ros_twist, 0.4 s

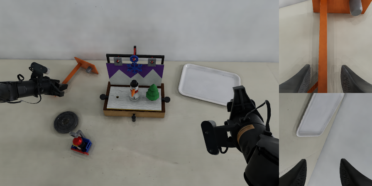R 325 -265 236, 78 -27 -57, 63 32 71, 43. L 549 345 31, 67 -35 -66, -46 -89 1, 41. Camera 91 -20 628, 58 2 -81, 4 -100 0

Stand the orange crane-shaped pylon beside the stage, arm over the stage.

right_twist: {linear: {x: 0.000, y: 0.000, z: 0.000}, angular: {x: 0.00, y: 0.00, z: 0.00}}
right_gripper: {position: 0.043}
left_twist: {linear: {x: 0.015, y: -0.009, z: -0.016}, angular: {x: 0.00, y: 0.00, z: 0.00}}
left_gripper: {position: 0.042}
